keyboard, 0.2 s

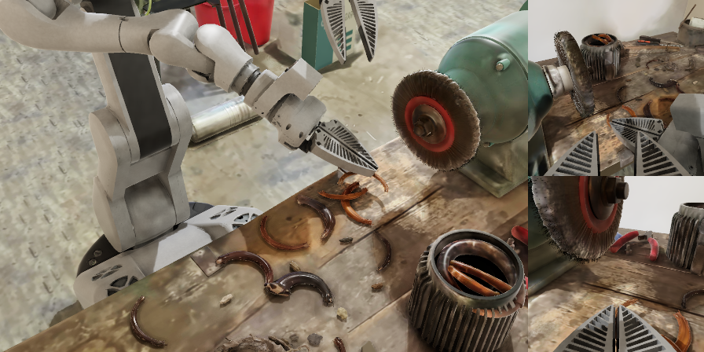R 176 732 796, 80 38 -46, -49 0 -87, 2. L 155 590 927, 13 56 -82, -99 0 -16, 39. Base. Camera 770, 0 69 73, 100 0 0

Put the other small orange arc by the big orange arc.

R> d2 f9 w7 q1 x2
